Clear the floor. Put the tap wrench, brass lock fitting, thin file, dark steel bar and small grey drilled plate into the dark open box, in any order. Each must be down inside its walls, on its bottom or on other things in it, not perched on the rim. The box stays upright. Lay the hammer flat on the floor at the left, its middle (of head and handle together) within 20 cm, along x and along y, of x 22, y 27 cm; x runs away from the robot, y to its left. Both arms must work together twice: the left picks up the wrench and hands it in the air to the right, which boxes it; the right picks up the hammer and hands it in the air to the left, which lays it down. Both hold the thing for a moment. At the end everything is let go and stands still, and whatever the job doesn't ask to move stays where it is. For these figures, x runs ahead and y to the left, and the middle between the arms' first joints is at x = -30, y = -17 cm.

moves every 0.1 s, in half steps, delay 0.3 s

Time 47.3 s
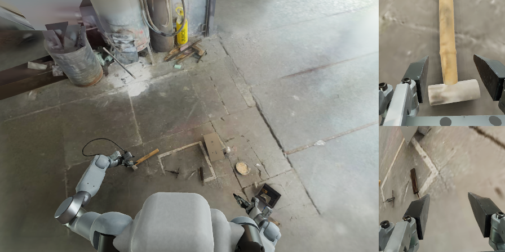C562 R573833298463566566575563479047e547745188 L398843356547583530556498417052e370729260

R451506526491488488500
R451516530487488483500
R441506533491486486500
R439512527489484484500e598484507
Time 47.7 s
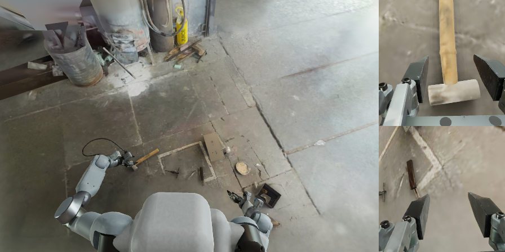C562 R566836303467574559582553479047e551743188 L398843356547583530556498417052e370729260

R437518531487484481500e613488529
R439510527489484484500
R437510531489484484500
R438514537487484481500e590512582
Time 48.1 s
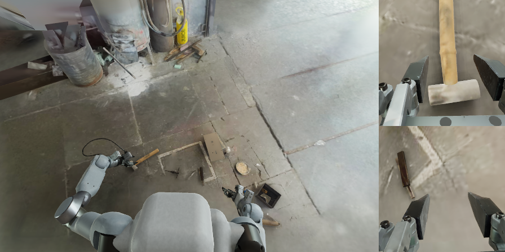C562 R556839309473582550590541482047e567742190 L398843356547583530556498417052e370729260

R442508535491484484500
R442508535491484484500
R438514535487486483500e553524614
R448510536491486484500
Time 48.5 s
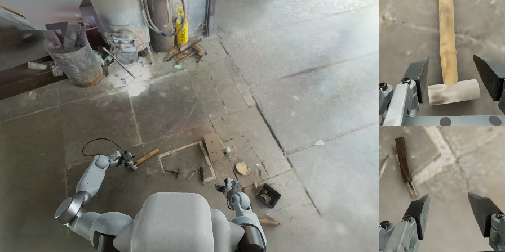C562 R546841316479589540595528488047e583743204 L398843356547583530556498417052e370729260

R448514536491484484500
R448520534489486482500e514522623
R452514538491486482500
R463514530493488484500
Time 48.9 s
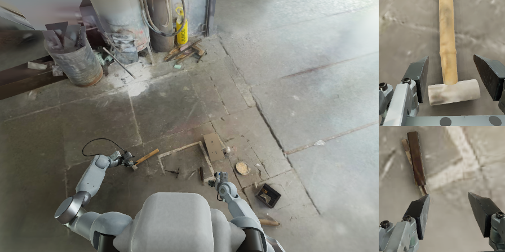C562 R535845321486594530598516494047e590748223 L398843356547583530556498417052e370729260

R465512524493492488500
R471512519494494492500e493506570
R477508519496494492500e495502562
R485508517498494492500
